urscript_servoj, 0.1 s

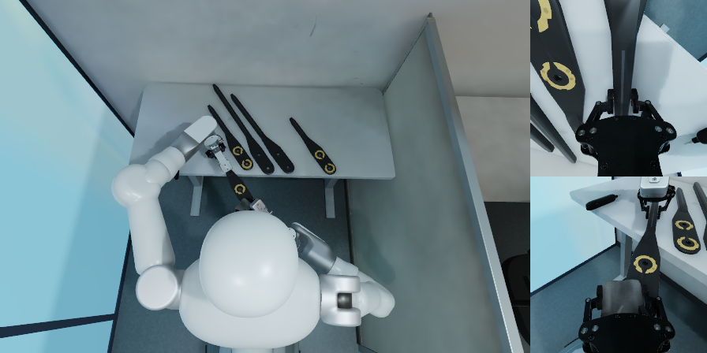R joints 5 35 -55 -118 28 24 -9, 336 61 23, 57 72 -39, 78 -62 0, 58. L joints -97 20 128 -54 -9 -24 -56, 574 198 17, 13 -4 -99, -57 81 -11, 24. Camera -4 -19 1202, 38 0 -93, 5 -100 2
servoj([0.0889, 0.6186, -0.9566, -2.0620, 0.4826, 0.4111, -0.1598]) # right
rq_move(45) # right
servoj([-1.6846, 0.3469, 2.2266, -0.9381, -0.1611, -0.4269, -0.9728]) # left
rq_move(166) # left

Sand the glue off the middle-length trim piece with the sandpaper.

servoj([0.0630, 0.6969, -0.9223, -2.0865, 0.5117, 0.3790, -0.1357]) # right
rq_move(110) # right
rq_move(217) # left
